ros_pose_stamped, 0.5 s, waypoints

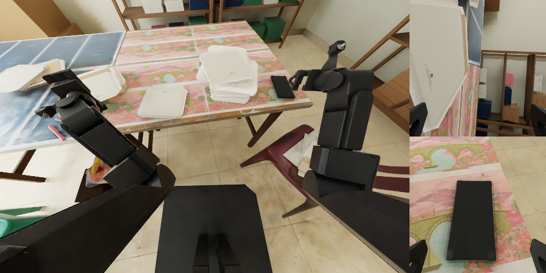R 635 -385 99, 82 -5 -56, -6 -100 0, 99. L 576 463 135, 82 54 -16, 14 8 99, 99. Base. Camera 218 24 405, 48 0 -88, -2 -100 -1
right_pose: {position: {x: 0.6345, y: -0.3853, z: 0.0994}, orientation: {x: 0.884, y: -0.026, z: 0.467, w: 0.015}}
right_gripper: {position: 0.0992}
left_pose: {position: {x: 0.5755, y: 0.4625, z: 0.1354}, orientation: {x: 0.365, y: 0.669, z: 0.571, w: 0.304}}
left_gripper: {position: 0.0990}
base: {forward: 0.0000, left: 0.0000, turn_left: 0.000}

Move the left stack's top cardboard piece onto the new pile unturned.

right_pose: {position: {x: 0.6346, y: -0.3853, z: 0.0992}, orientation: {x: 0.884, y: -0.025, z: 0.466, w: 0.014}}
right_gripper: {position: 0.1000}
left_pose: {position: {x: 0.5798, y: 0.4748, z: 0.0792}, orientation: {x: 0.353, y: 0.663, z: 0.585, w: 0.305}}
left_gripper: {position: 0.0997}
base: {forward: -0.0001, left: 0.0002, turn_left: 0.000}
